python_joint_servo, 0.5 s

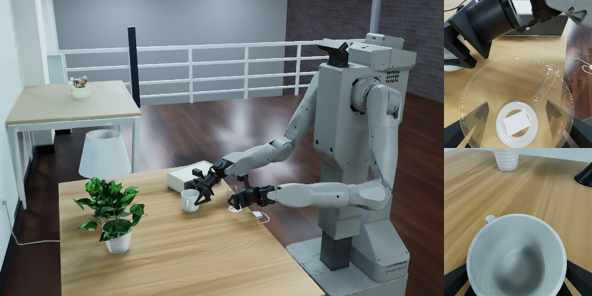R joints -32 -2 26 64 -15 -28 1, 829 34 46, 83 36 -43, 40 -92 -1, 73. L joints 20 29 -22 -84 12 18 58, 647 107 52, 31 -85 -42, -94 -34 1, 70. Torso joints -380. Camera 1333 1675 912, -35 -87 -34, -93 37 0
right.servo_j([-0.563, -0.028, 0.461, 1.109, -0.260, -0.482, 0.016])
right.gripper.move(0.073)
left.servo_j([0.352, 0.504, -0.388, -1.466, 0.211, 0.313, 1.011])
left.gripper.move(0.070)
torso.move(-0.380)

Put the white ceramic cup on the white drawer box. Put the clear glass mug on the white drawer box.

right.servo_j([-0.561, -0.072, 0.427, 1.263, -0.278, -0.622, 0.026])
right.gripper.move(0.032)
left.servo_j([0.381, 0.495, -0.381, -1.544, 0.216, 0.419, 1.008])
left.gripper.move(0.029)
